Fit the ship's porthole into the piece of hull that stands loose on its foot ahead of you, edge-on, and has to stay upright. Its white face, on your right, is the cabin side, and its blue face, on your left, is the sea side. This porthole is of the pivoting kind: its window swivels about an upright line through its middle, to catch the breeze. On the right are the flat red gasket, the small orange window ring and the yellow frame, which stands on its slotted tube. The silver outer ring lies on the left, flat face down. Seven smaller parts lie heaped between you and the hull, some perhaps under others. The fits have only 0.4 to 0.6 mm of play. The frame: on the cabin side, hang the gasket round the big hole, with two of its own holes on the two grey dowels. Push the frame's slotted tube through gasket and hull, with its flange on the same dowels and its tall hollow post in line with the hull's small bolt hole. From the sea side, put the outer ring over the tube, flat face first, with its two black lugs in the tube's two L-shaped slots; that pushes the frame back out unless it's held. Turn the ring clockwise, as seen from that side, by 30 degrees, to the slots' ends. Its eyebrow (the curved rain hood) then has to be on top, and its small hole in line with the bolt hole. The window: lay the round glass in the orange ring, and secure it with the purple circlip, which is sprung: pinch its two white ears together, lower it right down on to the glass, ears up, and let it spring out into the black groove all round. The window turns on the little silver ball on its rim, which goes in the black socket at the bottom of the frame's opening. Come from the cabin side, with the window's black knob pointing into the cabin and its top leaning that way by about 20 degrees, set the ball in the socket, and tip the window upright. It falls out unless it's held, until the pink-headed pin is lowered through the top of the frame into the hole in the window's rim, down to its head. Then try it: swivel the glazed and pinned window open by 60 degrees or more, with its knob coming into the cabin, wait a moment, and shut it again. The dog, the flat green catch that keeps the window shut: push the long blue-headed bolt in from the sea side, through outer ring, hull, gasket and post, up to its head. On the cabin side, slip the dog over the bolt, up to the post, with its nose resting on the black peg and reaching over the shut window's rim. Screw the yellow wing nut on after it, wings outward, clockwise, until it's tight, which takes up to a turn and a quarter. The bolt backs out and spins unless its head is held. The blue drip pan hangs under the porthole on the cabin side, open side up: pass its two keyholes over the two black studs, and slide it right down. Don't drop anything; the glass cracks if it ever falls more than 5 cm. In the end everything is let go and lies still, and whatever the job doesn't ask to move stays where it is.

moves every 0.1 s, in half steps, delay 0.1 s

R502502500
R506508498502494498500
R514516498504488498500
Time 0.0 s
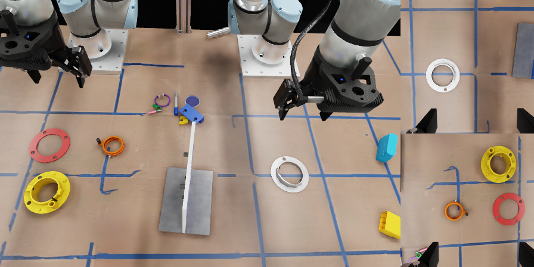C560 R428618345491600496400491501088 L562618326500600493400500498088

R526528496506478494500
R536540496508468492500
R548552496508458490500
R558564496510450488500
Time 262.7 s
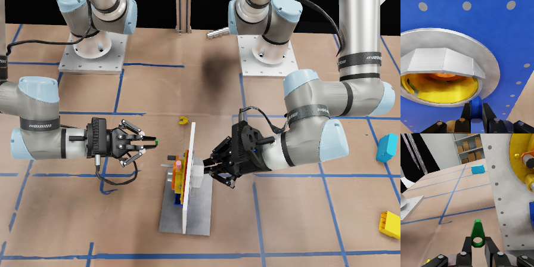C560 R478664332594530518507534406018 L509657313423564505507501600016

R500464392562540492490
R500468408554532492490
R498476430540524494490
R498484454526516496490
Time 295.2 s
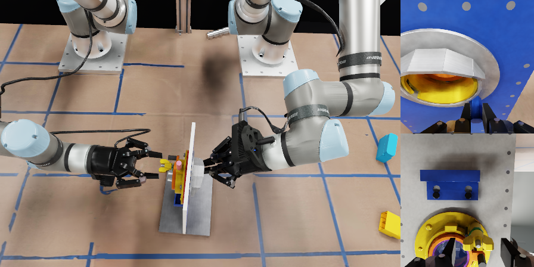C560 R484658315600499493507500600053 L509657313423564504507501600016

hold
hold
hold
hold
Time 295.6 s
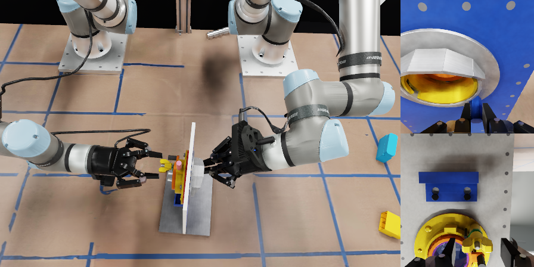C560 R484659315600499493507500600053 L509657313423564504507501600016

hold
hold
hold
hold
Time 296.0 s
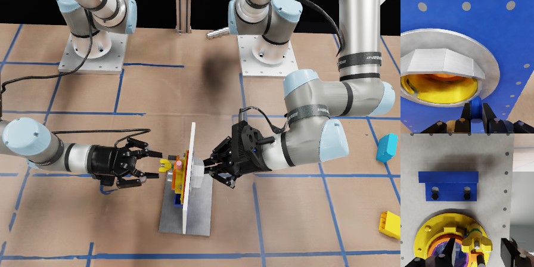C560 R484658315600499493507500600053 L509657313423564504507501600016

hold
hold
hold
hold
hold
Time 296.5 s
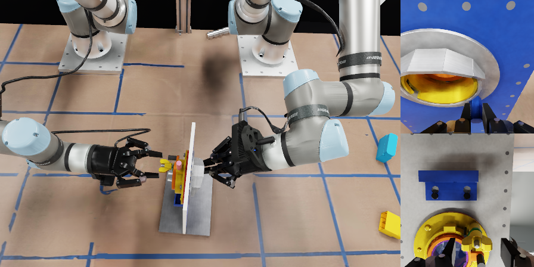C560 R484658315600499493507500600053 L509657313423564504507501600016

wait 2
R500504502488500502500
R500502502476500502500
R502502502444500504500
R502498502414500506500
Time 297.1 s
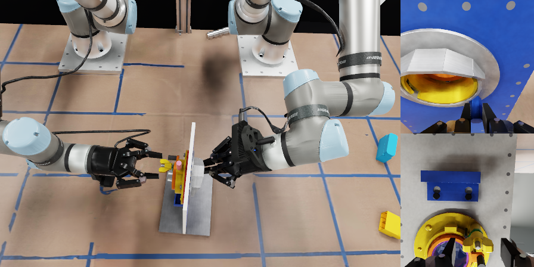C560 R484659315600499493507506600053 L509657313423564504507501600016

R504496502388500508500
R504496502372500510500
R504496502364500510500
R506496502360500510500
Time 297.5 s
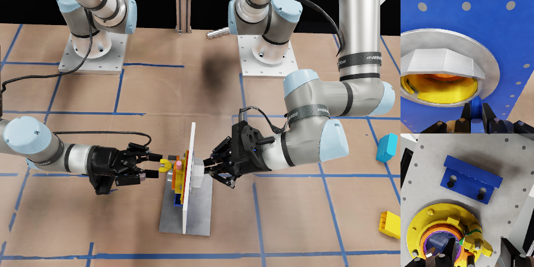C560 R484659314600500493506551586053 L509657313423564504507501600016

R506496502360500510500
R506496502358500510500
R506496502358500510500
R504496502358500510500
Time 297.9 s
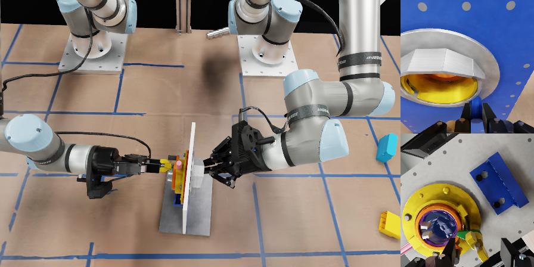C560 R485658314600500493503590544053 L509657313423564504507501600016

R504496502392500508500
R504496502426500506500
R502498502458500502460
R502498502478500502460
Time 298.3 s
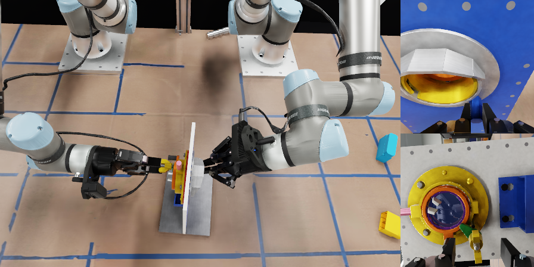C560 R485658314600500493500600502053 L509657313423564504507501600016

R502498504490500500460
hold
R502498502498500500470
R502498502500500500484
